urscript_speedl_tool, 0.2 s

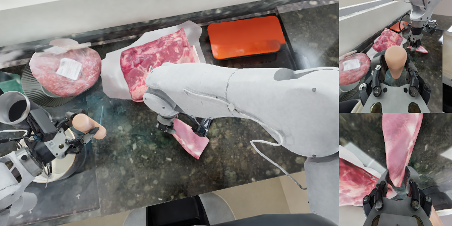R 4 778 186, 6 99 -9, -46 -5 -88, 41. L -210 637 154, 74 20 64, 66 0 -75, 45. Camera 845, 0 96 27, 100 0 0

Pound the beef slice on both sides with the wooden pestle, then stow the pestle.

speedl(in_tool([-0.041, 0.034, -0.089, -0.08, -0.68, -0.15]), a=5) # right
rq_move(183) # right
speedl(in_tool([0.000, 0.000, 0.000, 0.00, 0.00, 0.00]), a=5) # left
rq_move(255) # left
